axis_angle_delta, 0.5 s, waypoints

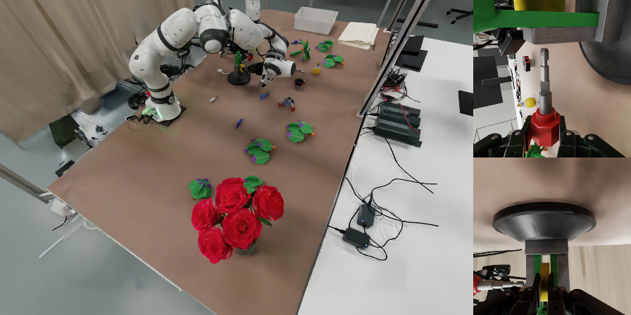R 233 -30 91, -94 13 -33, -14 -99 1, 12. L 204 102 97, 90 13 -42, -42 5 -90, 33. Camera 859 -1159 866, -32 51 -80, 86 50 -3

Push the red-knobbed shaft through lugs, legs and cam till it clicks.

right position: -1.0 0.2 0.1; rotation: 0.93 -0.24 -0.27 0.5; gripper: 0.0
left position: 0.1 0.2 0.0; rotation: 0.89 -0.33 -0.32 0.3; gripper: 0.0
